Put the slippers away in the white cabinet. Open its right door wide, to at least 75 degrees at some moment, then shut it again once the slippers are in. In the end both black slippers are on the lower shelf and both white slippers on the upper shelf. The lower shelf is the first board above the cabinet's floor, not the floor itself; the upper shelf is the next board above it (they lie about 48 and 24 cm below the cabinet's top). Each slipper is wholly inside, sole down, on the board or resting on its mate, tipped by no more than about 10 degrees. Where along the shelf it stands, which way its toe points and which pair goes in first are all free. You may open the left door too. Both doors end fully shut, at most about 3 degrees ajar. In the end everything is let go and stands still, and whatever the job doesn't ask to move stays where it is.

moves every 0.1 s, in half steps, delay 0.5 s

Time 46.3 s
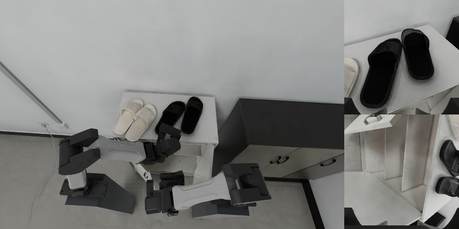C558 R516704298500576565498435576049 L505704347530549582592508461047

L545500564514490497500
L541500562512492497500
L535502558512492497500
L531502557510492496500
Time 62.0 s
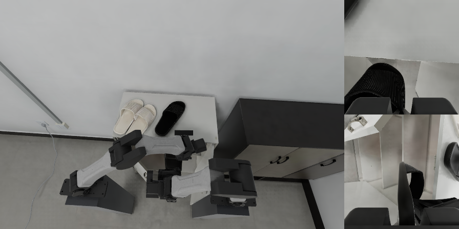C558 R512717309496574567505434575009 L518733329498593537600502501003

hold
hold
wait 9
L502500500498500500525
L502500500498500500525
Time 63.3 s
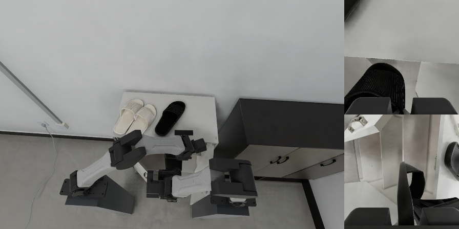C558 R512717309496575566506434575008 L518733329498593538600502501003

L502500502500500498520
R496498496 L500502504
R496498496 L494506504
R496498496 L494508504
R496498496 L494508502
R496500496 L494508502
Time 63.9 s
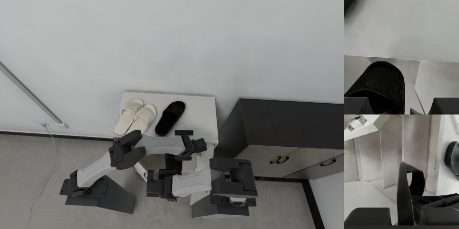C558 R513717310496575566505434575008 L519733328499593536600501501029

R496500498 L494498500
L494486496
L496456494
L498426492
L510412504
L523410517506500492500
L524426531509504488508
L516448545511510487508
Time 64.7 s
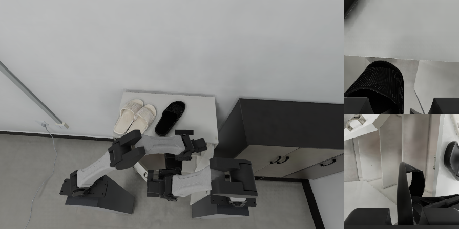C558 R513717310496575567505434575008 L518732328498593536600502500028

L511466554515520487512
L505476566521524485506
L489488569527528489509
L483494565530532493505
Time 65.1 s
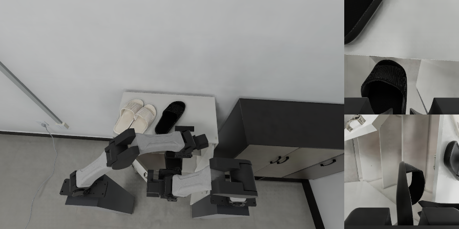C558 R513717310496575567506434575008 L518720328498593536600502500030

R502510506500500498492 L479498561534532496500
R506520510500502494492 L475500557534530498500
R521552521499502486492 L471500556536528500500
R540582534499504478492 L467502554536526502500
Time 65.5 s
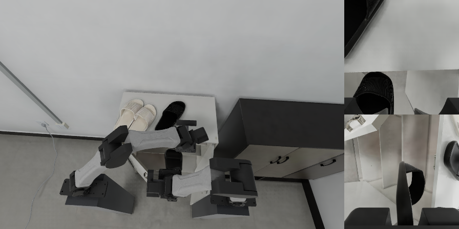C558 R513717310496575567506434575008 L524713335515589543599488490044

R566610543498502464492 L463502554538522502500
R590626542496500454492 L461502552538520502500
R588628538496498452492 L454500550538516504500
R580622534496494454492 L450500549540514506500
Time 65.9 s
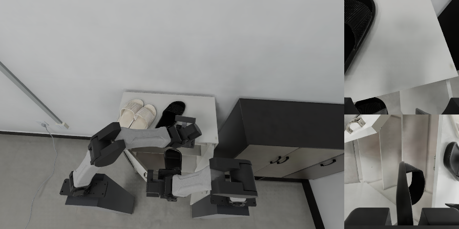C558 R512718310495574567507434575008 L525712344533577554594480471047

R564614533496490458492 L446498549540512508500
R550608534496486460492 L442500549540510508500
R532606536498482466492 L434506549539506512500
R522606539500480468492 L428514550537502514500
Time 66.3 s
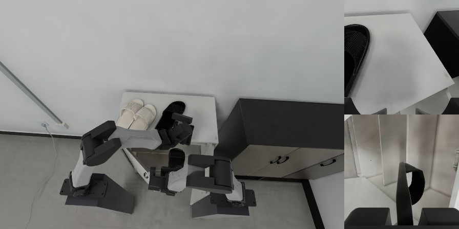C558 R518735317506575566504433575008 L524710351547562563587479456047

R522606541502478468492 L426526550531498516500
R524606543504478468492 L428534550527496519500
R524604547507478470492 L440544543519494519500
R523604551509478472492 L452554534511494519500
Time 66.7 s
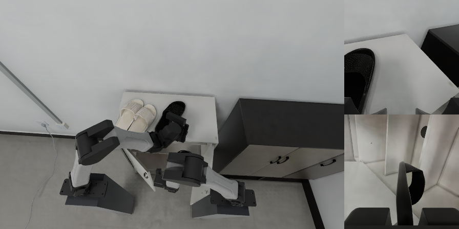C558 R526754322517574566491435575008 L519707358555543572583486445047

R517600555513480475492 L465562520501494520500
R513596559515482477492 L470564509497496518500
R501588570517486483492 L474556503495496514500
R490582579520488491492 L476554503495496512500
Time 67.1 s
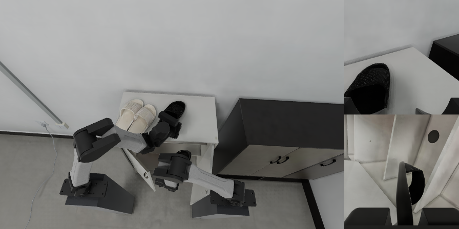C558 R526773328517570569479434572008 L511704366555529578582496443047

R474568583518492497492 L476554503495496512500
R464556580514492501492 L476554503495496512500
R465542570510492504492 L480546501495496510500
R469536560506492504492 L488526501498496506500
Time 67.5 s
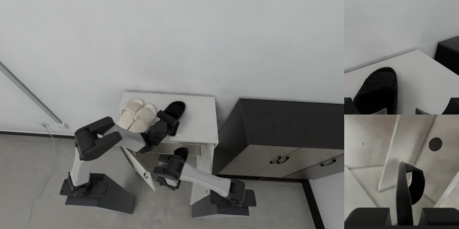C558 R524791338514564576472429565008 L509705369554527580583501444047

R482536545500492502492 L496506502
R488538535496490502492
R493538528494490502492
R493536526492490502492
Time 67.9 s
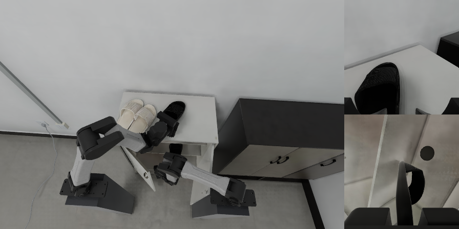C558 R515802352508555583477420556008 L507710369552530580583504444047

R491534524492490504492
R491534524492488504492
R491534522492488504492
R495534520492488504492
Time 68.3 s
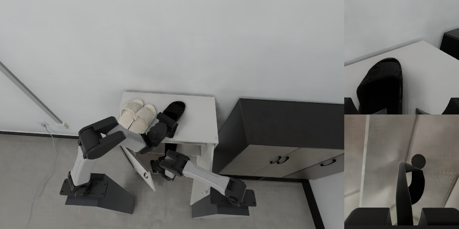C558 R509804362504552585482416552008 L506712370551532580584505445047

R495534518492488504492
R493534520492488504492
R491534520492486504492
R491532520492486504492
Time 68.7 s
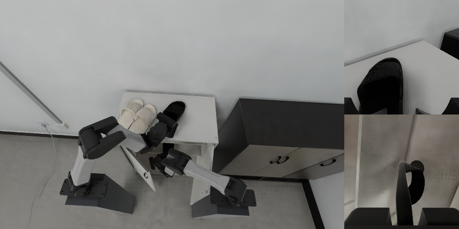C558 R505806367499553585485416552008 L506712370550531580584505446047

R493534518492484504492
R493534518490484504492
R497534514490484502492
R496532510492486502492
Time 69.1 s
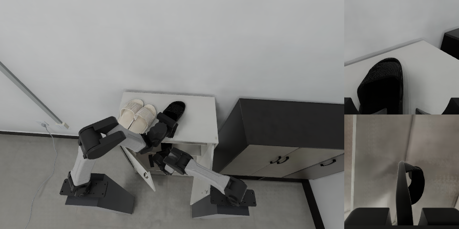C558 R501808373493553584488415552008 L506712370550531580584505446047

R500530500494488500492
R506530494494490498492
R511528489494492496492
R511528489494492496492
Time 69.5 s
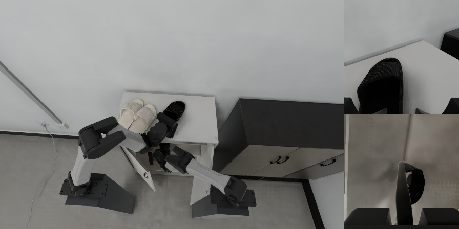C558 R499809377488554584490416553008 L506712370550531580584505446047

R512526491494492496492
R514526491494494496492
R514522491496494496492
R508514494
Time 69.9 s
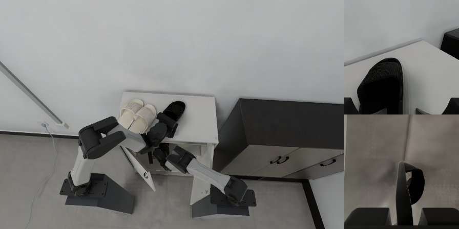C558 R497809379485554583491416553008 L506712370550531580584505446047

R500504498
hold
hold
R498504498498500500514 L506500508
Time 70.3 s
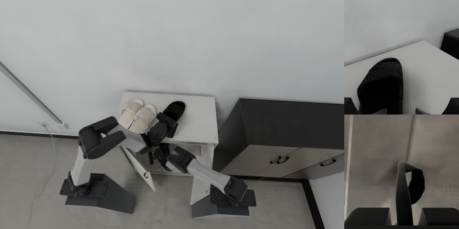C558 R498812378484556581489417555008 L506712370550531580584505446047

R500508494496500500507 L513500513
R502516490492500498519 L526502535500498498500
R503522484488500499507 L537504552
R503526480486502499520 L535510560
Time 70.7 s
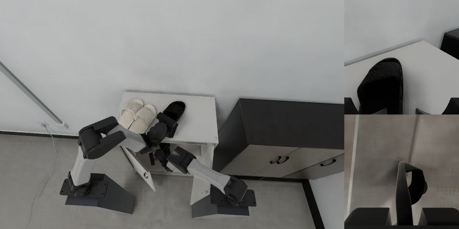C558 R499813378483556581487417555008 L506712370550531580584505446047

R505528478486502501512 L527518557
R503526478486502501522 L520520543
R503528476484502501514 L518518531
R503526474484502501522 L513512517
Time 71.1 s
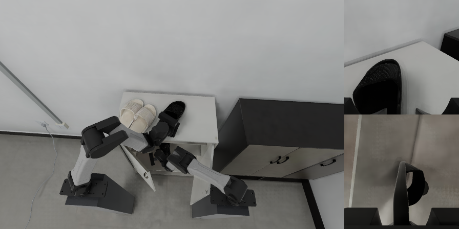C558 R499814377483558580486419556025 L509712372550531581584505446047

R501526472484504501514 L508504510
R501524472484504501507 L504502504
R499522472486504503500 L504500504
R499522472488502505500 L502500504
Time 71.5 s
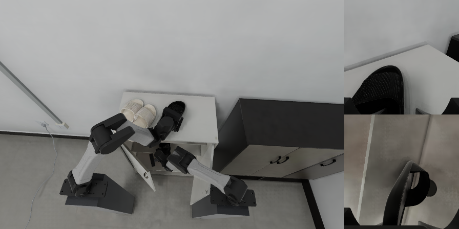C558 R500817375485565575483424563059 L513716381548530582585505448047

R499522470488502503500 L502500506
R502522466488502501500 L502500506498500500482
R502520462490502500500 L502500504498500500482
R502512452492502502500 L502500500500500500463
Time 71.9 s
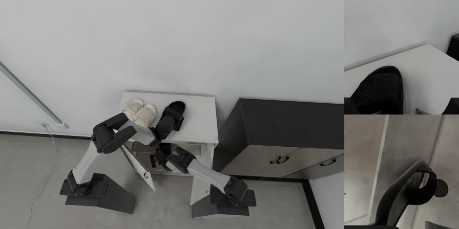C558 R501821372487570570482429568074 L514716382548530582585505448047

R507510438494502500500 L500502498500500500477
R512502427 L498502498500500500485
R503486436 L500502498
R490470458
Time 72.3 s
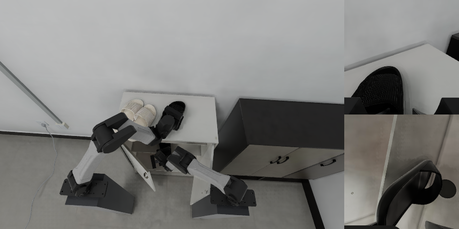C558 R502823370487573567483432571074 L514716383549531582585505447029

R475460481504504506500
R466458502506506508500 L500492500
R466460510506506508500 L500484500
R472466507506504506500 L500466500
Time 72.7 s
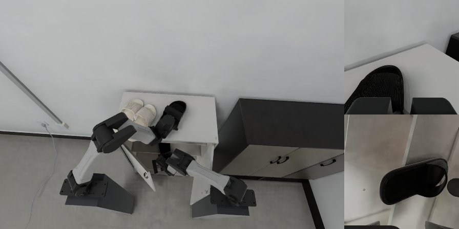C558 R506827360488576563481436574074 L514716383549531581585505447003

R476472505504504506500 L500446500
R480474503504504504500 L500438500
R480474503504504504500 L502432502
R480478503 L506434504504500494498
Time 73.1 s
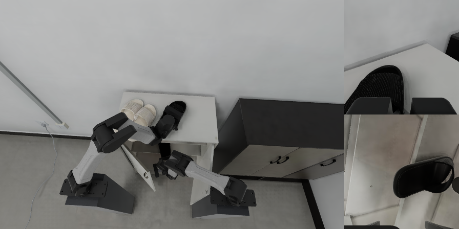C558 R507826355488577563481436575074 L514716383549531581585505447003

R484484505 L506436504506500492498
R494492502 L508436506507500490498
L510438505507500490498
R508504496 L508438506507500490498
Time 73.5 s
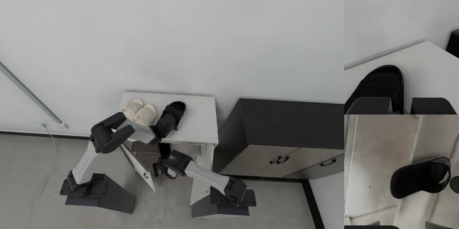C558 R506825355488576563482436574074 L513716382548535580584506447003

R506504496 L508438506507498490498
R504504498 L508442506505498490498
R502504498 L506458504506500494498
R502504498 L502482502
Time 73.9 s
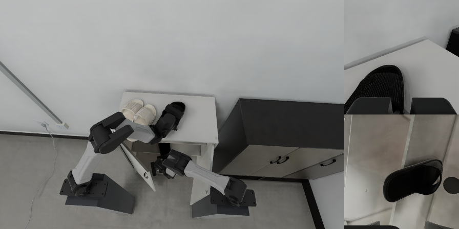C558 R503822357487575565485434573074 L513716382548536580584507446003

R502504498
L500506500
L500506500
L500504500
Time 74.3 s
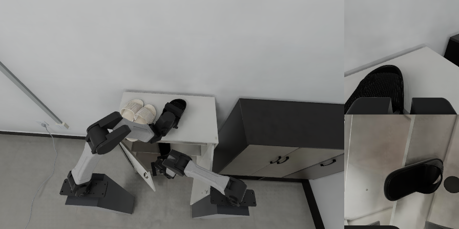C558 R504822356488575565485434573074 L514709382549532581584505447003

L500506500
L500504500
L500504500
L500504500
L500504500
hold
R506498496498500498500
R512494491498500494500
R527484481495500488500 L504502492496502502498
R541470472493502482500 L509498484494506502498
R546444464491504476494 L526490457486518503498
R544422462491506476494 L545474434482530501498
R540404456493508480500 L573442402476548493498
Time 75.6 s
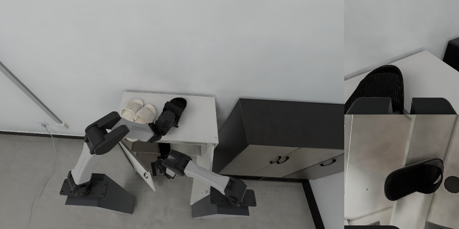C558 R504822356488575565484434574074 L514707382550531581584505446003

R542396450493508482500 L594408385473562483498
R547388440493510484493 L604380373473570475498
R551384431493514484493 L601370365473572473498
R543374430497514488493 L589374353469574474498
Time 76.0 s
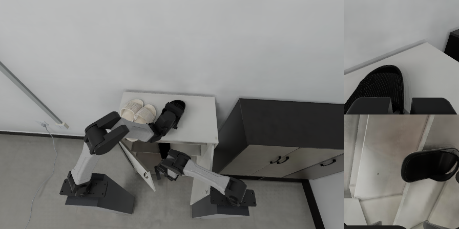C558 R515820348500581558474443578068 L513712380549540578583508445003

R529366432502516492500 L578380344465574476498
R511360439506514498493 L560396345461568480498
R497358444510514502500 L549408347459562482498
R487358449514512505494 L531434366455548490498
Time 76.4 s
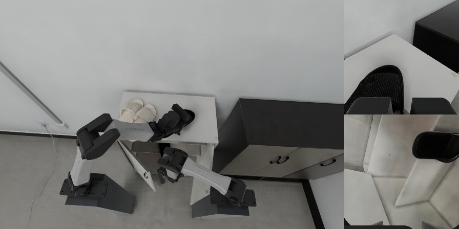C558 R525804337514584552468454583061 L522704363567550555565498424003

R482360451516512509500 L520458385454536498498
R474362453519510513500 L510496409450516510498
R470364455521510517500 L504530426447502521498
R462364458521510525500 L493586444444484537498
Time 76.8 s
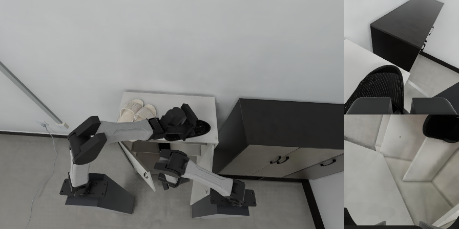C558 R532782324525584549465461585052 L532691343583552521536480409003

R458364460522512531500 L484638457442472551498
R456360460522512537500 L471666475449456561498
R454360460520512539500 L468668496459444564498
R454360458518512545500 L471640515477434561498
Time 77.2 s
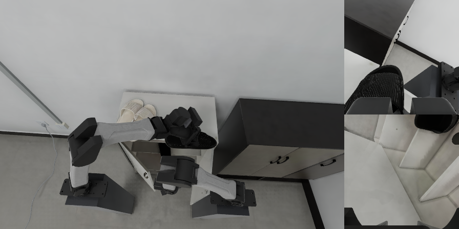C558 R529758315528580553464458583048 L534687328582557497524462411003

R448362459517512551500 L478616531491426557498
R450376462513512553500 L478592533505422552498
R458392468510512550500 L476580531513418551498
R473424479506510538500 L471568527522416549498
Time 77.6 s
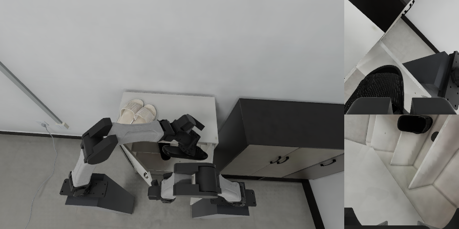C558 R523734308521577560470447579048 L530706323565576490547450427003

R479448485503508530500 L473562525530416545498
R488470495503506520500 L475548523534426534498
R492482498503504514500 L479538521535434526498
R492488500500504510500 L481528519531448518498
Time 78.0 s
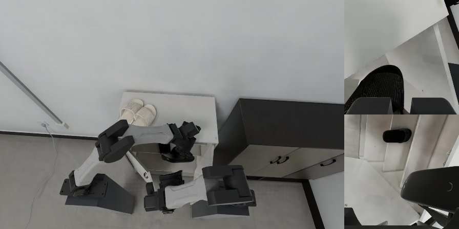C558 R517712300507576565483437575048 L525724326539592504581468451003

R494488500500502508500 L485524517527458515498
R492490500500502508500 L487524511516472509498
R492490500500502508500 L490524506510482505498
R494490500500502508500 L490524500504488506498
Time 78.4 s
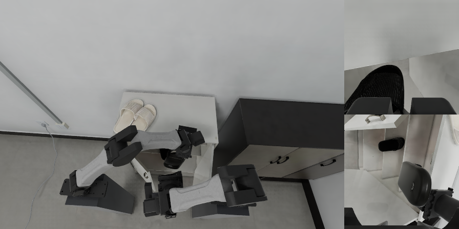C558 R515704298500575566492434575048 L521730328512596525598493480002

R494492500 L490524496500492506498
R496496500 L490524495500494506498
L490524493498496506498
L490522493498498506498
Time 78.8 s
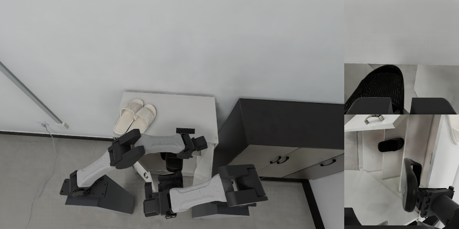C558 R514704298500575567494434574048 L520731330501593538600500497002

L494514494
L498504496
hold
hold
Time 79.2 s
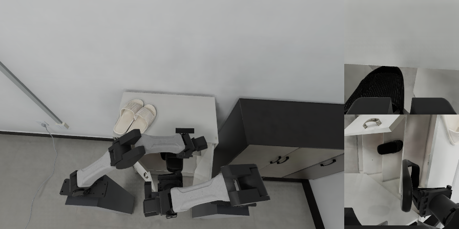C558 R514703298498574567496433574048 L520731331500592540600500500002

hold
R500506504
R500512510
R501526522500502500500
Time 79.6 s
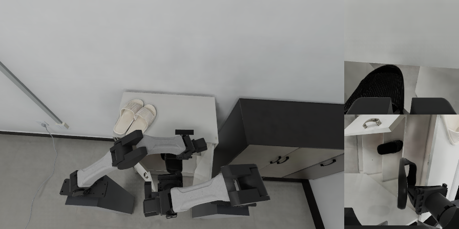C558 R514703298498574567496433574048 L519734330498592539600502501002

R506540534500502498500
R518556549500502492494
R529564557501502486494
R533566554501498480493
R534564548501496476500
R536552536501496476500
R533542526501496478500
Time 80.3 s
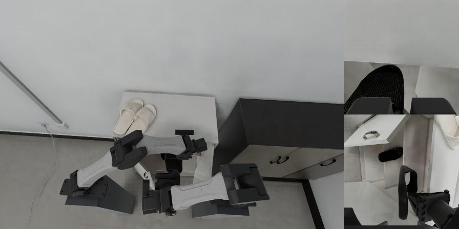C558 R509706300492575566504434575046 L519734330498592539600502501002

R531532516499496480500
R531526513499496482500
R532524508499498482500
R532524506499498484500
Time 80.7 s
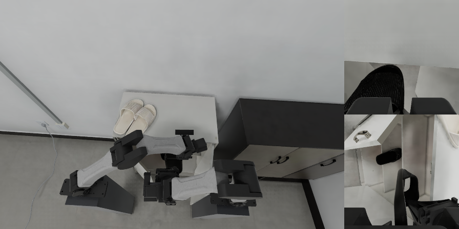C558 R509713307492574566506434575036 L519734330498592539600502501002

R532524506499500484500
R532524506499500484500
R524518507499500486493
R514510503500500492493
